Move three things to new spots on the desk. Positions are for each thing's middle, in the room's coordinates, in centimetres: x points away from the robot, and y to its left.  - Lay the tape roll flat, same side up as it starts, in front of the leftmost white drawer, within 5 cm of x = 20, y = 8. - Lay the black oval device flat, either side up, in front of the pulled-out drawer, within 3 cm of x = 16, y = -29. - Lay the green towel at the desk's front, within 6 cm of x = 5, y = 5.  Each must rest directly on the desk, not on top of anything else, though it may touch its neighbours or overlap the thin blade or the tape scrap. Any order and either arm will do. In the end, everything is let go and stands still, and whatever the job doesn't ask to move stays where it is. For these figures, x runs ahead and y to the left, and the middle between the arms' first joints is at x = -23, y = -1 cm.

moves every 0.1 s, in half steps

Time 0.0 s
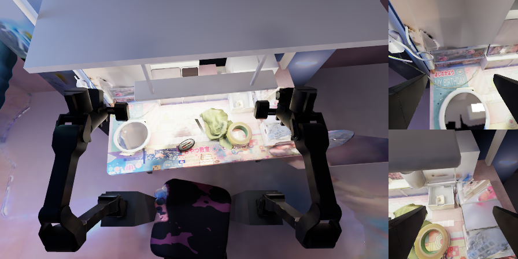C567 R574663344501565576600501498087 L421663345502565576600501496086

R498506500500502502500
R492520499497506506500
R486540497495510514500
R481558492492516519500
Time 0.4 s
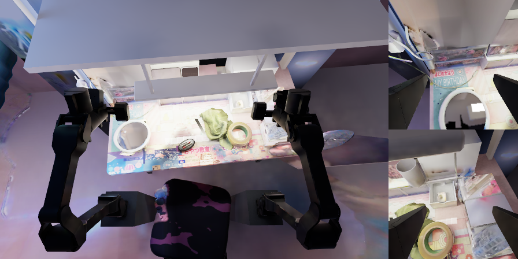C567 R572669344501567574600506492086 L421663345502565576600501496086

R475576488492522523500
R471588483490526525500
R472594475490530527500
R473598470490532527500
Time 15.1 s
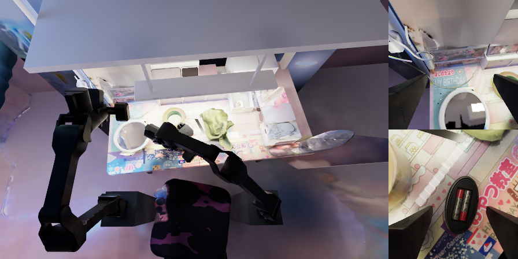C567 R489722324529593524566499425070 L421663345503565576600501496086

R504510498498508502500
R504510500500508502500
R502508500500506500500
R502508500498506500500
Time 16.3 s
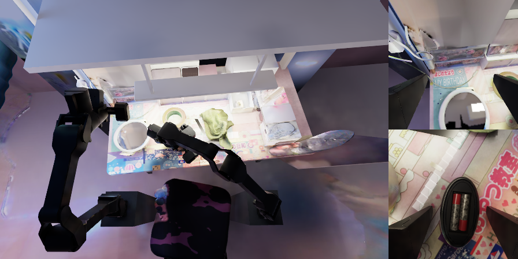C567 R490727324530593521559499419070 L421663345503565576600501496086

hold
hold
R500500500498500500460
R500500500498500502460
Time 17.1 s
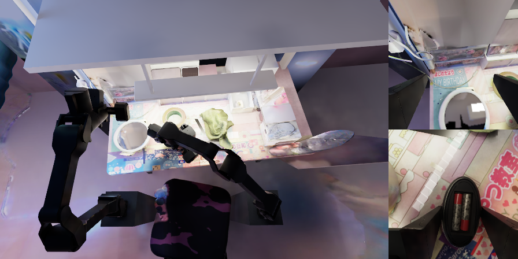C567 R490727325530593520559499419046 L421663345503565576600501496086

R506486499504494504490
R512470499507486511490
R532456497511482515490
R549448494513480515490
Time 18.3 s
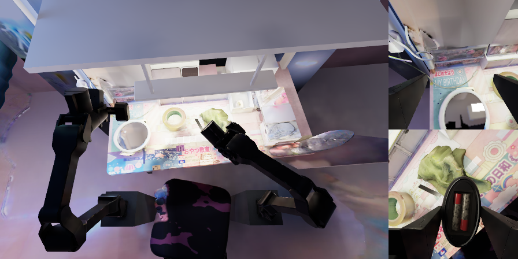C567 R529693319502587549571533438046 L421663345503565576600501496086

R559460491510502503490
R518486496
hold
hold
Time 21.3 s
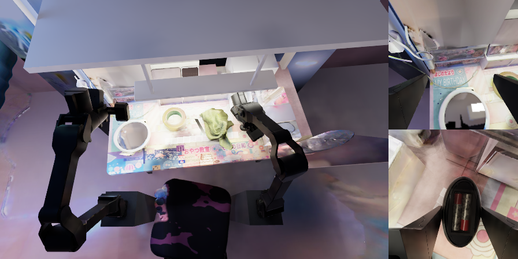C567 R566724349532592521550502413045 L421663345502565576600501496086

R502506504496500500490
R500508504
R500508504496500500490
R500506502
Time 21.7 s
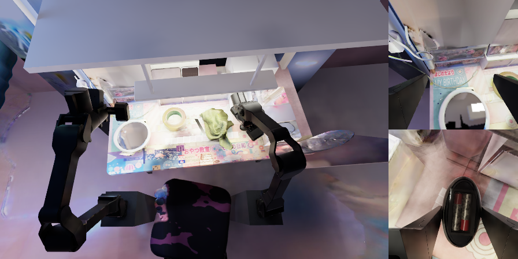C567 R566726349533593519549500413045 L421663345502565576600501496086

R502508502496502500490
R502506502
hold
hold
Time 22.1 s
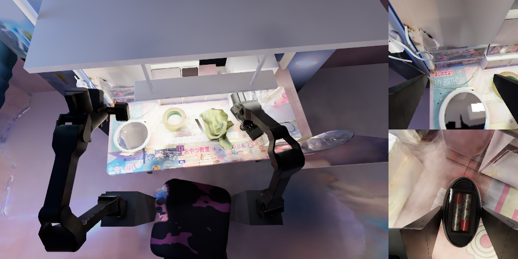C567 R566727350533593517549499413045 L421663345502565576600501496086

hold
hold
R498500500500500500519
R500498500500500500519
R492482497506494501519
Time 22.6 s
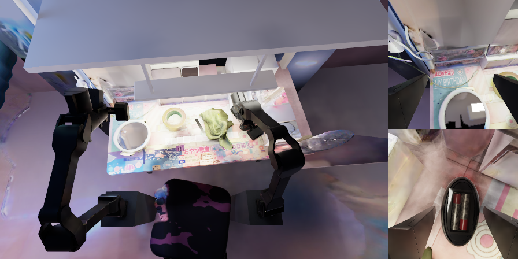C567 R566726350533593518549499413064 L421663345502565576600501496086

R487470493510486501500
R477464490512480499500
R475466488512478499500
R469464485516474499500
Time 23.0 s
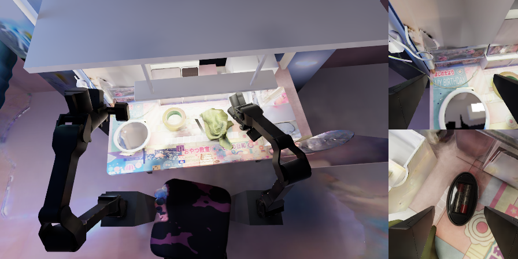C567 R562720348530591528559506419064 L421663345502565576600501496086

R463460485518472500500
R457460482518470500500
R456460480518470500500
R452458480518468500500
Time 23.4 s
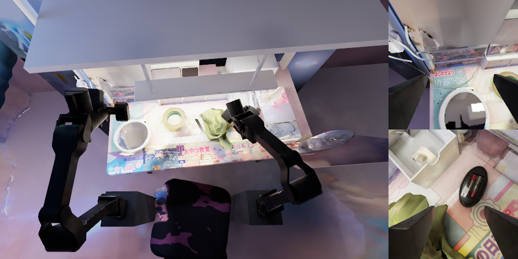C567 R554712345522587545574515434064 L421663345502565576600501496086

R450456480518468500500
R469476487510480499500
R490494495502494500500
hold
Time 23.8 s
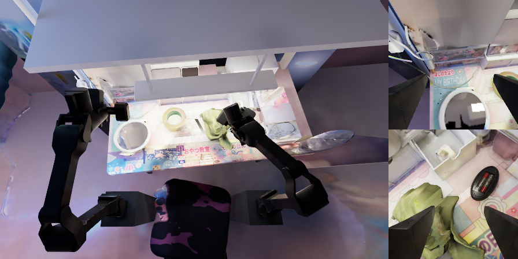C567 R548707343515583554583520447064 L421663345502565576600501496086

hold
R472506504498486498500
R419518511495460494500
R405524510493452493500
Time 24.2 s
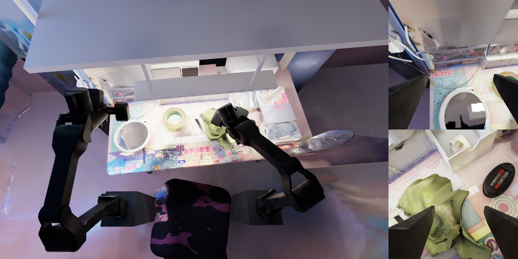C567 R539709344508584554590517461064 L421663345502565576600501496086

R444514503496472498500
R488504501
hold
hold
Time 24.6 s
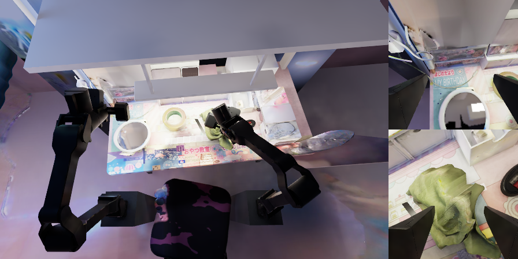C567 R534710344504585553593516468064 L421663345502565576600501496086

hold
R498506500499490492492
R494510499497480484492
R494512501498478482500
R496512504499482486500
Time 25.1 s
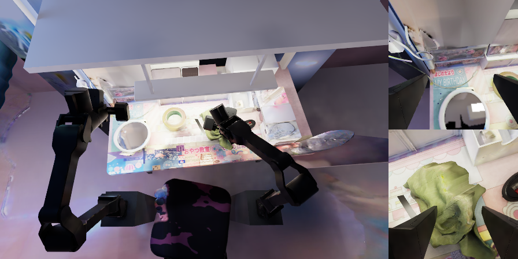C567 R533712344505585553597507479057 L421663345502565576600501496086

R497512506499486488500
R500508504499490492500
R500506504498494496500
R502508504498498496500
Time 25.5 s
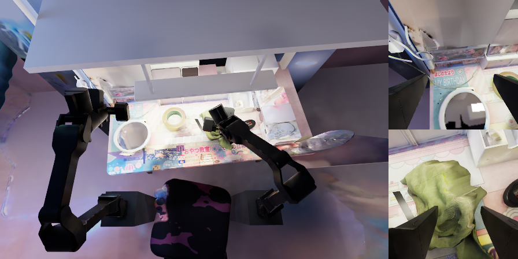C567 R533713345506585552599502484055 L421663345502565576600501496086

R500510504498496496500
R499510506498496496500
R502508504498496496500
R500506504
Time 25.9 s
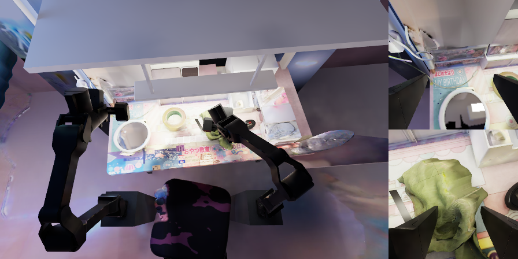C567 R533715346507585552599500487055 L421663345502565576600501496086

R500508504500498498500
R500508504
R500508504500498498500
R502510504
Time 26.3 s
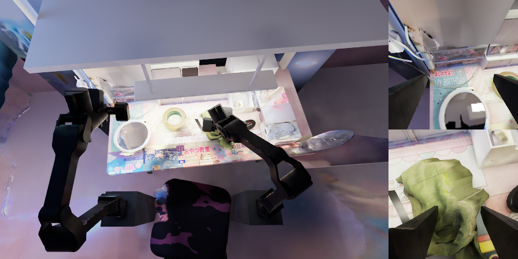C567 R533716347507585552599499488055 L421663345502565576600501496086

R501510506
R501508506498498498500
R502506502
hold
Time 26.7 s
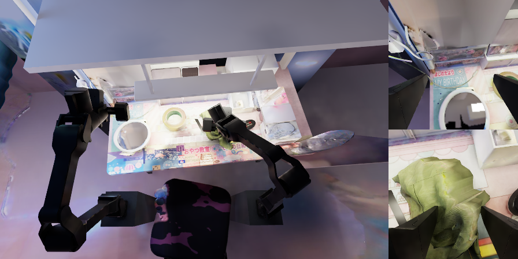C567 R533718348508585551599497489055 L421663345502565576600501496086

hold
hold
hold
hold
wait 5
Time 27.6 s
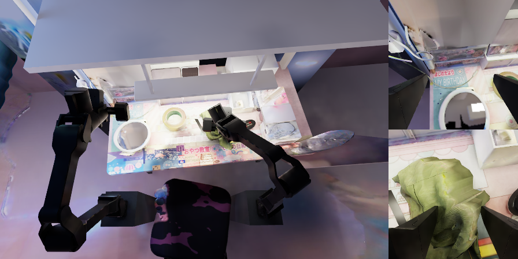C567 R533718348508585551599497489055 L421663345502565576600501496086

R498500500500500500460
R498500500500500500460
R500500498500500500460
R500500500500500500480
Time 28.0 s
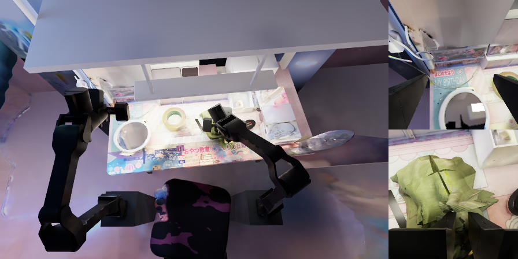C567 R534718347508585551599497489007 L421663345502565576600501496086

R500500498500500500493
R500498502502500500493
R500500500500500500493
R501476494502496500493
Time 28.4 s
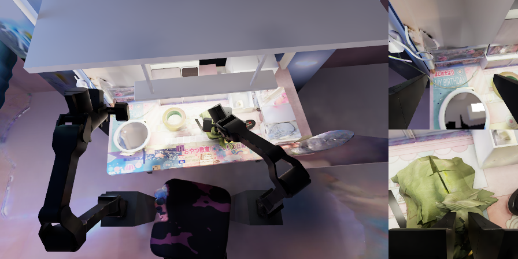C567 R534717347508585552599498489007 L421663345502565576600501496086

R501448488504490498493
R496432474506480499493
R493432461506472497493
R488434449508466497493
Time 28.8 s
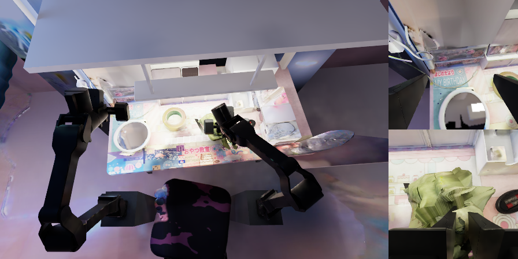C567 R533704342500583556600497504007 L421663345502565576600501496086

R485434440510464497493
R480438434510462497493
R478438430510462497493
R476442426510460497493
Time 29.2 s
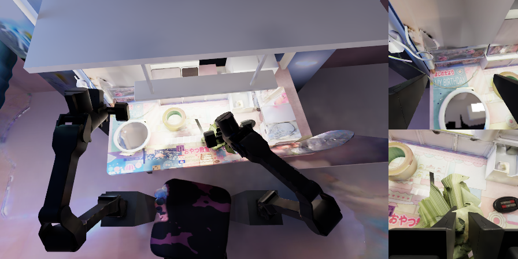C567 R529692329486579560595494530007 L421663345502565576600501496086

R476442426510460497493
R486466457506476497493
R495488486504492498493
hold
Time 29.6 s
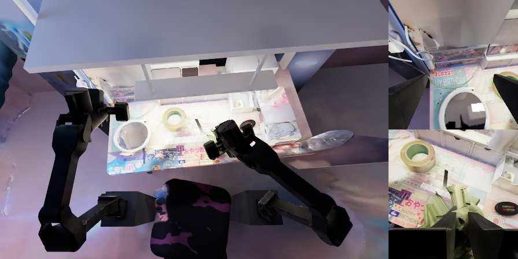C567 R526686321479577560590491543007 L421663345502565576600501496086

hold
hold
hold
hold
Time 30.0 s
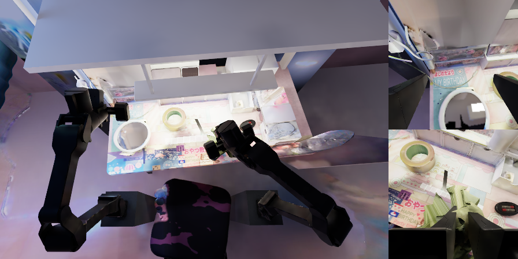C567 R526686321479577560590491543007 L421663345502565576600501496086

hold
hold
hold
hold
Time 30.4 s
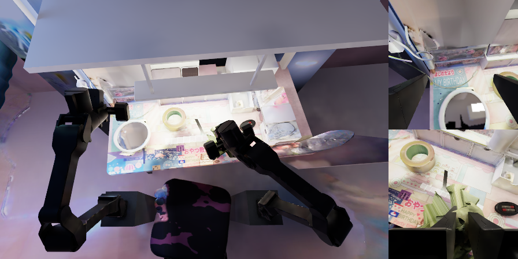C567 R526686321479577560590491543007 L421663345502565576600501496086

hold
hold
hold
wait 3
R484496503500494502493
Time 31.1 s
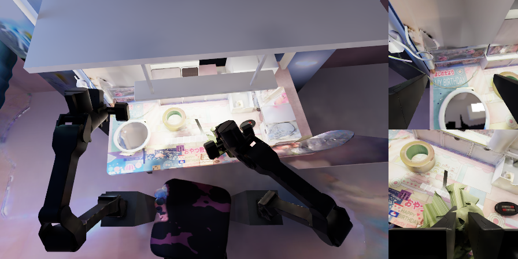C567 R526686322479577560590491543007 L421663345502565576600501496086

R443492511500482504493
R390484523501466510493
R341480524503450512493
R310484518503440514493
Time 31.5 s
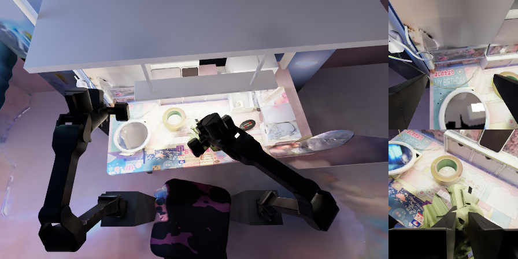C567 R507684325463575555580496560007 L421663345502565576600501496086

R297488506507436517493
R304500495507438517493
R325506485507444517493
R361508480507454513493
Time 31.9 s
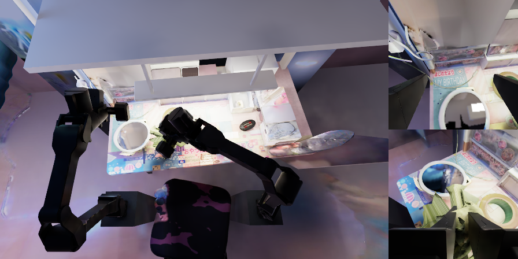C567 R465684324433567533545501589007 L421663345502565576600501496086

R415506485505472508493
R465504491502488504493
R492500497
hold
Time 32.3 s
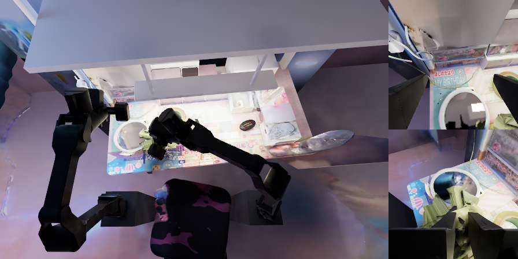C567 R458685322429565527537501593007 L421663345502565576600501496086

hold
hold
hold
hold
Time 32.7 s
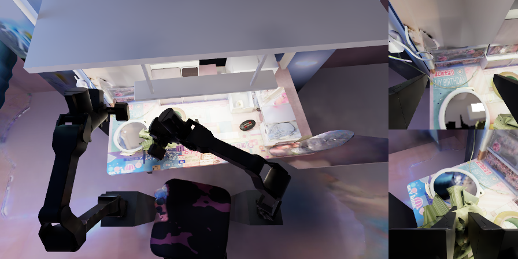C567 R458685322429565527537501593007 L421663345502565576600501496086

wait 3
R506510503
R508524499
R510532499500500498493
R508524499
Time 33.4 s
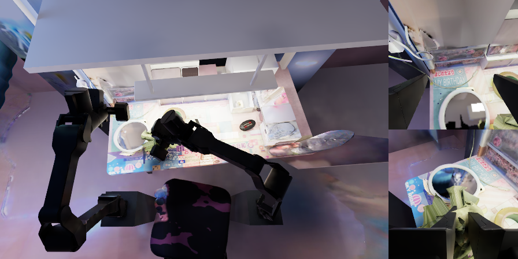C567 R459689322429565527537501593007 L421663345502565576600501496086

R514514501498500496493
R524510504499500494493
R530510503499500494493
R522508500
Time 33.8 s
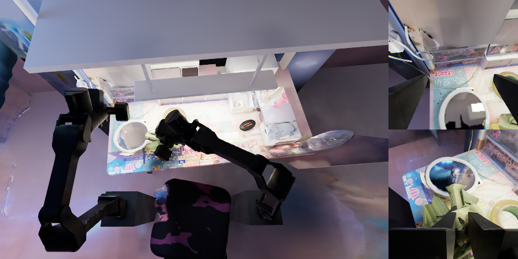C567 R463691323431567527537501593007 L421663345502565576600501496086

R522506500499500494493
R526504502497500492493
R532504505497500492493
R524506502497500494493
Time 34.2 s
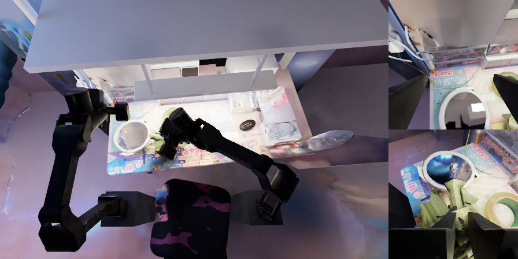C567 R469691323434571526538501593007 L421663345502565576600501496086

R524508502497500494493
R528510504497500494493
R530512503497498494493
R524512502499500494493
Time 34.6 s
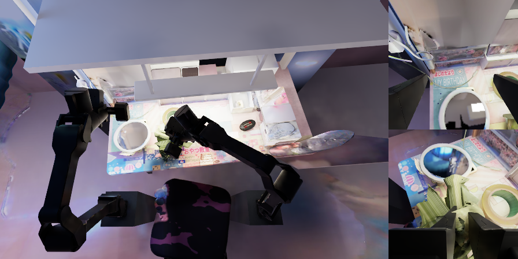C567 R474692324436573524537501593007 L421663345502565576600501496086

R522514502499500494493
R526514502497500494493
R530518505497500492493
R522514502499498494493
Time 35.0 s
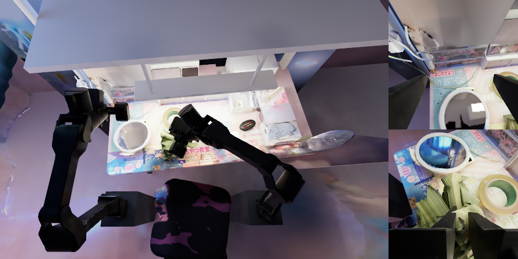C567 R479695325440577523537501593007 L421663345502565576600501496086

R520514502498500496493
R522518502497500494493
R524520504497500494493
R520514502
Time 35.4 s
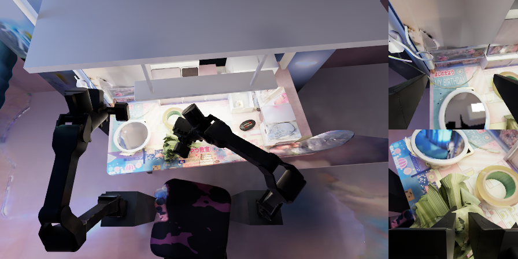C567 R482697325442579522537502593007 L421663345502565576600501496086

R518518502498500496493
R516522501499500494493
R518526502499500494493
R516522503499500494493
